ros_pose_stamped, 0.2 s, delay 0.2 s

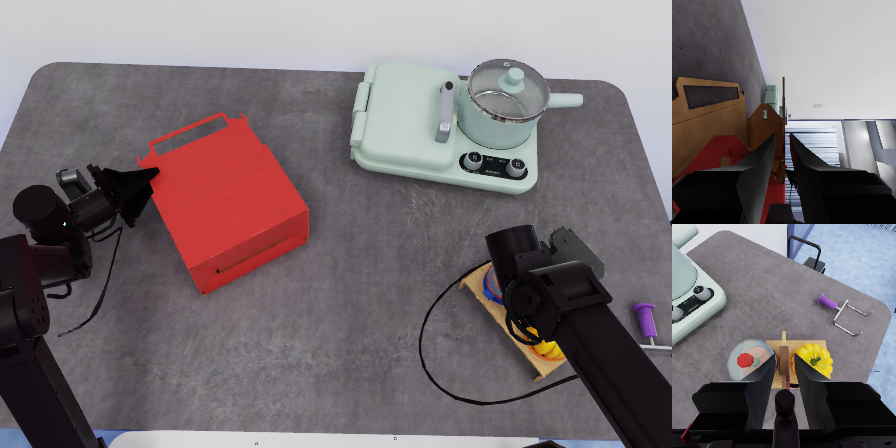R 266 -353 143, 35 -54 -77, -84 -54 0, 25. L 493 287 121, 60 -80 0, 0 1 100, 18. Camera 0 2 850, 48 -4 -88, -2 -100 3
right_pose: {position: {x: 0.2656, y: -0.3527, z: 0.1431}, orientation: {x: 0.823, y: -0.453, z: 0.300, w: 0.164}}
right_gripper: {position: 0.0254}
left_pose: {position: {x: 0.4930, y: 0.2871, z: 0.1205}, orientation: {x: 0.668, y: 0.225, z: 0.223, w: 0.673}}
left_gripper: {position: 0.0179}

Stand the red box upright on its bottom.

right_pose: {position: {x: 0.2667, y: -0.3532, z: 0.1422}, orientation: {x: 0.824, y: -0.452, z: 0.300, w: 0.163}}
right_gripper: {position: 0.0251}
left_pose: {position: {x: 0.4991, y: 0.2926, z: 0.1193}, orientation: {x: 0.663, y: 0.238, z: 0.241, w: 0.668}}
left_gripper: {position: 0.0166}
